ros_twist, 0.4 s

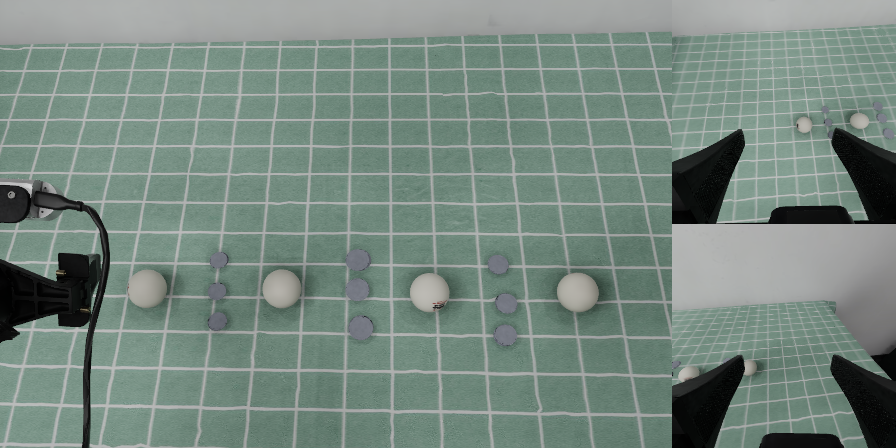R 185 -318 184, 90 -13 -42, -14 -99 1, 98. L 248 263 176, 63 -4 -77, -7 -100 -1, 98. Camera 10 -13 689, 47 4 -88, 0 -100 -4

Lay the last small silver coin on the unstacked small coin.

right_twist: {linear: {x: 0.000, y: 0.000, z: 0.000}, angular: {x: 0.00, y: 0.00, z: 0.00}}
right_gripper: {position: 0.099}
left_twist: {linear: {x: -0.111, y: 0.083, z: 0.003}, angular: {x: 0.09, y: -0.70, z: 0.28}}
left_gripper: {position: 0.099}
